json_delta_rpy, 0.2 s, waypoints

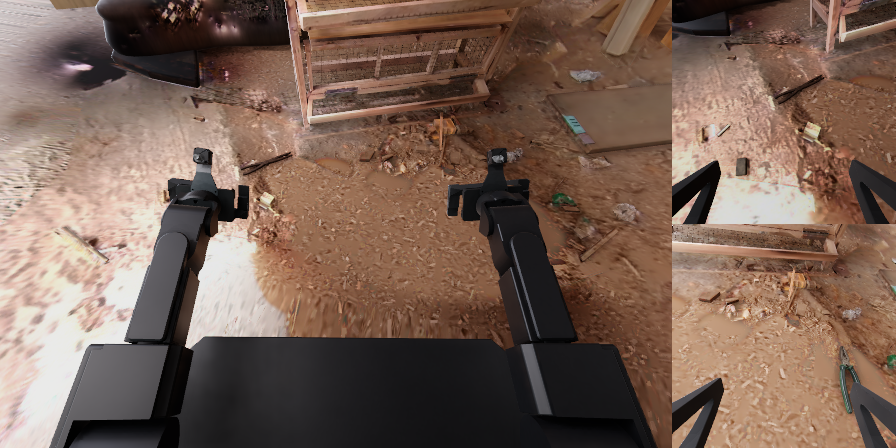R 607 -282 253, 83 -12 -54, -2 -98 18, 99. L 601 273 250, 83 8 -56, -1 -99 -15, 99. Base. Camera 219 24 769, 50 0 -87, 1 -100 1

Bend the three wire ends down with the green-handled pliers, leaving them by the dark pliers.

{"base": {"forward": 9.8, "left": -3.9, "turn_left": 0.6}}
